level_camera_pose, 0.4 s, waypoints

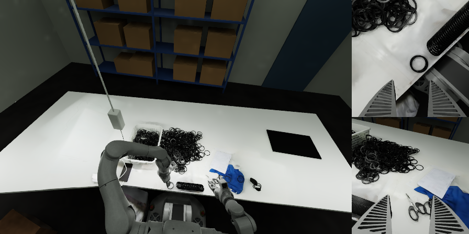R 325 1111 415, -6 66 75, 98 -10 17, 90. L -44 1186 431, 0 100 0, 63 0 -77, 76. Camera 1280, 2 73 69, 100 -3 0
R581778354494566575598490517090 L489797358500600500563500423076

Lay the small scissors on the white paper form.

R583785360494584554594486532076 L487792356500600500563500423076
